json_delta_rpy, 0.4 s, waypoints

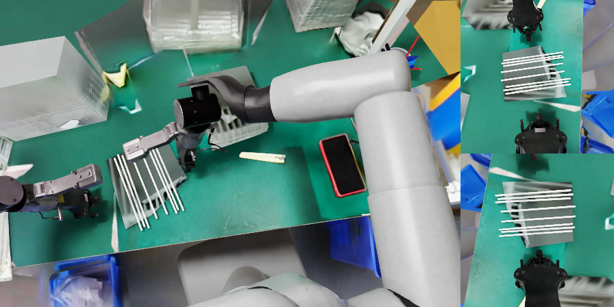R 405 30 45, -3 34 -94, 100 2 -3, 0. L 384 274 44, -1 -34 -94, -100 2 0, 0. Camera 142 -52 860, 28 -5 -96, -34 -94 -5

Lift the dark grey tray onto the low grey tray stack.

{"right": {"position": {"x": -0.2, "y": -9.4, "z": -0.2}, "rotation": {"roll": 0.2, "pitch": -1.4, "yaw": 9.6}}, "left": {"position": {"x": 0.2, "y": 0.1, "z": -0.1}}}
